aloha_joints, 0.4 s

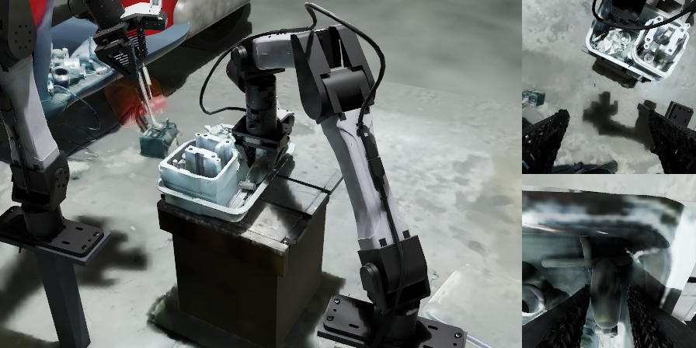R joints 47 132 109 -67 1 51, 305 18 22, 1 -1 -100, -6 -100 1, 44. L joints 2 86 89 -85 21 70, 273 261 216, 12 -35 -93, -94 -34 1, 93. Camera -677 -364 751, 76 30 -58, 36 -93 0
[0.028, 1.499, 1.546, -1.489, 0.365, 1.217, 0.99, 0.828, 2.311, 1.908, -1.161, 0.023, 0.883, 0.47]

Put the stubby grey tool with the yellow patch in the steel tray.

[0.028, 1.499, 1.546, -1.489, 0.365, 1.217, 1.00, 0.842, 2.036, 1.838, -1.154, 0.047, 0.895, 0.47]
